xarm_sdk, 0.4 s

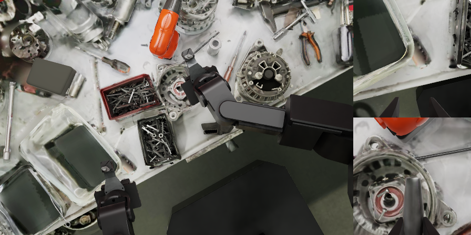R 589 -54 110, 41 5 -91, 4 -100 -4, 16. L 434 254 160, 33 -9 -94, -25 -97 0, 25. Camera 455 74 1212, 6 -3 -100, -48 -88 0
right.set_servo_cartesian([589.2, -54.1, 109.9, -177.4, -24.3, 1.3])
right.set_gripper_position(139)
left.set_servo_cartesian([433.7, 253.9, 160.2, 179.9, -20.1, -14.3])
left.set_gripper_position(212)

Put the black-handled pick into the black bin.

right.set_servo_cartesian([556.8, 20.5, 127.0, -176.7, -24.1, 6.4])
right.set_gripper_position(11)
left.set_servo_cartesian([433.6, 254.0, 160.2, 180.0, -20.1, -14.4])
left.set_gripper_position(219)
